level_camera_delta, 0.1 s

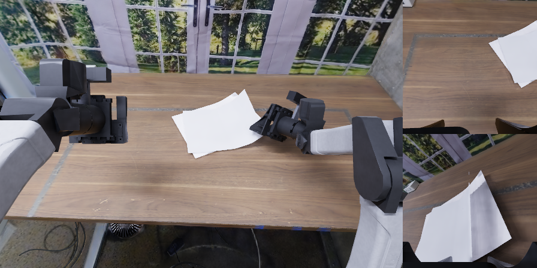R 184 570 556, -50 38 78, 79 57 23, 50. L -225 417 385, 1 69 73, 100 -1 -1, 74. Camera 629, -1 73 69, 100 1 0

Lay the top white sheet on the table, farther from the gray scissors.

R503500507500503499499 L500500500
